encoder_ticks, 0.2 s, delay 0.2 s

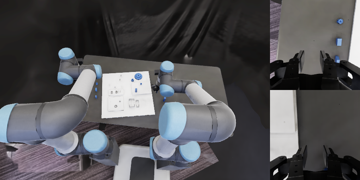R joints -179 -88 130 -132 -90 -9, 406 -109 88, 0 0 -100, 17 -99 0, 29. L joints -171 -91 123 -122 -90 -1, 399 447 143, 0 0 -100, 17 -99 0, 28. Camera -151 37 1080, 48 3 -87, 8 -100 1
14,1051,3525,542,1023,1949,29,104,1012,3451,655,1024,2039,28

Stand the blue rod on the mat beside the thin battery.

250,1194,3354,573,1024,2184,29,104,1012,3451,655,1024,2039,28
